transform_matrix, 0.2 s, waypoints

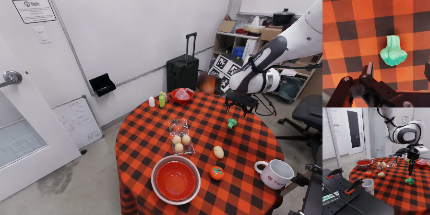R 549 -275 98, 2 -1 -100, 99 14 1, 75. Camera 366 445 674, 59 -51 -63, -69 -73 -5
matrix: -0.141 0.990 0.015 0.549 0.990 0.141 -0.011 -0.275 -0.013 0.014 -1.000 0.098; gripper: 0.075

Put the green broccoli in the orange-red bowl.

matrix: -0.130 0.992 -0.001 0.548 0.992 0.130 0.007 -0.275 0.007 0.000 -1.000 0.089
